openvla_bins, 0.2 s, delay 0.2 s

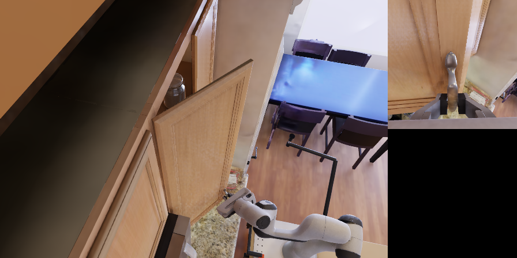R 179 365 1526, -49 -22 84, 80 -48 35, 14. Camera 2039, 0 -60 -80

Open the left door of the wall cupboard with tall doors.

135 144 116 128 135 138 0
